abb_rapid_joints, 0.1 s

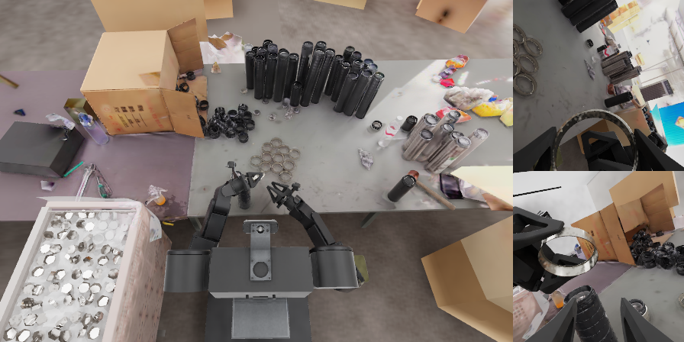R joints -6 22 24 -96 -49 25 4, 418 -62 246, 65 74 17, 74 -56 -39, 37. L joints 14 -6 -18 109 69 17 -50, 443 2 294, 55 -81 -19, -33 -42 84, 65. Camera -153 15 1311, 52 -1 -85, -1 -100 0
T_ROB_R: MoveAbsJ [-5.8,22.0,23.9,-96.0,-49.0,25.3,3.5], vmax, fine, tool0;
T_ROB_R: g_MoveTo 37.5;
T_ROB_L: MoveAbsJ [14.0,-6.1,-17.9,109.2,68.9,17.5,-49.9], vmax, fine, tool0;
T_ROB_L: g_MoveTo 65.0;

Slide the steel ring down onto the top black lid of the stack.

T_ROB_R: MoveAbsJ [-5.6,26.7,25.0,-107.6,-45.1,19.9,16.8], vmax, fine, tool0;
T_ROB_R: g_MoveTo 78.4;
T_ROB_L: MoveAbsJ [13.6,-11.8,-19.7,108.5,62.9,7.4,-46.1], vmax, fine, tool0;
T_ROB_L: g_MoveTo 24.5;
